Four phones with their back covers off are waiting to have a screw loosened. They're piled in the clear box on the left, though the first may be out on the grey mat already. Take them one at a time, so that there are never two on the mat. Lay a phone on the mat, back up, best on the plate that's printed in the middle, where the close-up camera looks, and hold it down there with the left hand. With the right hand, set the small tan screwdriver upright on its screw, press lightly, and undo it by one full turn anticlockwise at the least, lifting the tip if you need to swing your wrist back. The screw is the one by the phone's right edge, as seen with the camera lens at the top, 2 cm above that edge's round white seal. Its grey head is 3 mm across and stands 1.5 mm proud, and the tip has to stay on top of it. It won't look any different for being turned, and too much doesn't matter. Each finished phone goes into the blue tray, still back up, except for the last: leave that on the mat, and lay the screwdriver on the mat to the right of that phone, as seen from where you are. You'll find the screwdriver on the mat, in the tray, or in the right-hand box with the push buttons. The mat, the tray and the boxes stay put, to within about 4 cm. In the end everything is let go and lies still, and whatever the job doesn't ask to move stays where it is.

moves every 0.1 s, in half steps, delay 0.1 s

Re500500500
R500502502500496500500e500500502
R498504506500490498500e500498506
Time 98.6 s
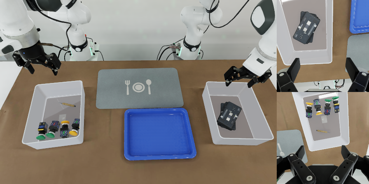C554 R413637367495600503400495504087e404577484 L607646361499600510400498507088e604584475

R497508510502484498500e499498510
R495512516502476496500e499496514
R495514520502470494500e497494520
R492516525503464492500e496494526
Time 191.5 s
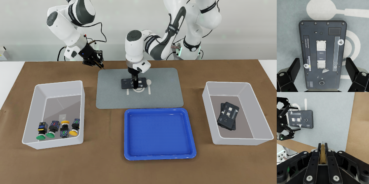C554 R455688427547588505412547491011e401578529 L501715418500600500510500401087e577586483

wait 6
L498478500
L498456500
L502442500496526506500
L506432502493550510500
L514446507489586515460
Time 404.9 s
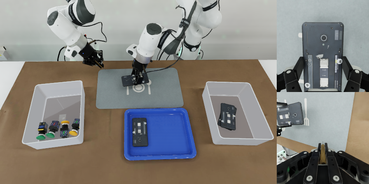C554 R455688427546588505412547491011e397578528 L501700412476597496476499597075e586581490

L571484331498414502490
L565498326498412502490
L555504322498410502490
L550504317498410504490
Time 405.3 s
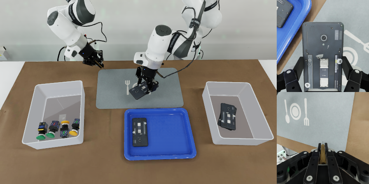C554 R455688427546588505412547491011e397578528 L515695386483597484432500573075e587582484

L548502315498410504490
L550500315498412502490
L550500315498412502490
L545508323496416502490
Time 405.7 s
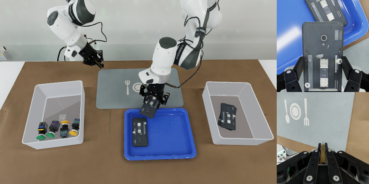C554 R455688427546588505412547491011e397578528 L525696361492597478406500534075e582589473

L541516329496420500490
L524552371496442500490
L507582410496464500490
L494584449496484500490
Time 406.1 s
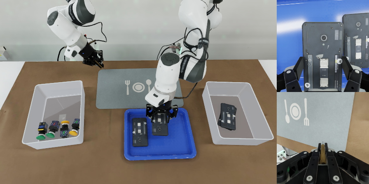C554 R455688427546588505412547491011e397578528 L532701342501597476400501500075e577598463

L488572471496494502490
L488536479496498502490
L489508481494498504490
L491490481494500504490
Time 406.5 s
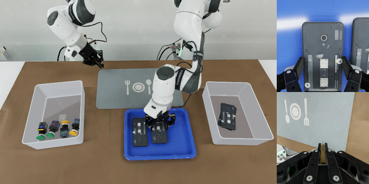C554 R455688427546588505412547491011e397578528 L532711341503597477400502497075e573604458

L493486483494500504490
L495488486494500504490
L495492488
L495494490
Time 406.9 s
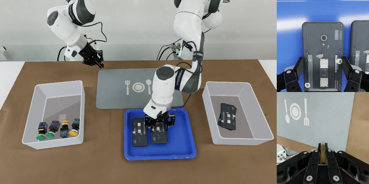C554 R455688427546588505412547491011e397578528 L531710339502597475400501497075e573604458

L496496496
hold
hold
hold
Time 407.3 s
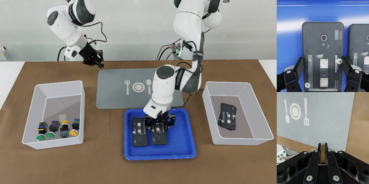C554 R455688427546588505412547491011e397578528 L531710338502597474400501497075e573604458

hold
hold
hold
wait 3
L500512502
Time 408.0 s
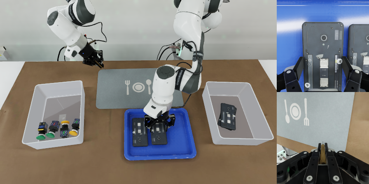C554 R455688427546588505412547491011e397578528 L531710338501597474400500496075e573604458

L500520502
L500526502
L500528500
L500526500
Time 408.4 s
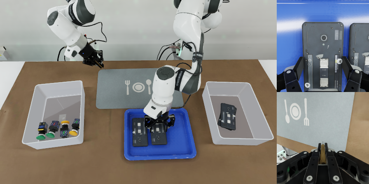C554 R455688427546588505412547491011e397578528 L531712339501597474400500496075e573605457

L500520500
L500512500
L500506500
L500504500500500500514
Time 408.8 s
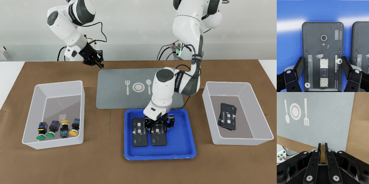C554 R455688427546588505412547491011e397578528 L531714339501597474400500496075e572606457

L500502500500500500506
L500502500500500500506
hold
hold
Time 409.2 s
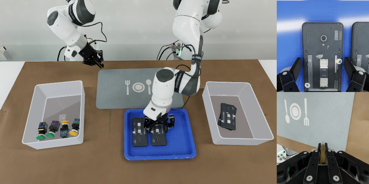C554 R455688427546588505412547491011e397578528 L531714339501597474400500496081e572606457

hold
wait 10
L500474500
L500448500
L508396501500500500507
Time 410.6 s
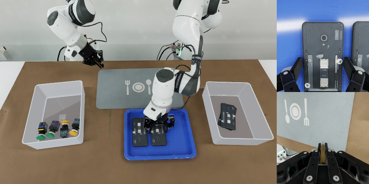C554 R455688427546588505412547491011e397578528 L531714339501597474400500496081e573605457

L516350505502500500507
L559340520502502500506
L600348533
L639376546
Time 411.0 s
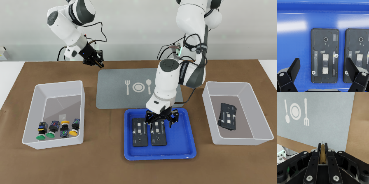C554 R455688427546588505412547491011e397578528 L534697338501596473400499495087e576599462

L660400558
L668418567506504498500
L667424571508506499500
L667438571512512499500
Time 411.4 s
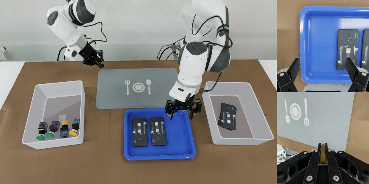C554 R455688427546588505412547491011e397578528 L560680342502596473400500495087e587588472

L667452569514518499500
L670472567518524499500
L670488563520528499500
L668500559522530500500
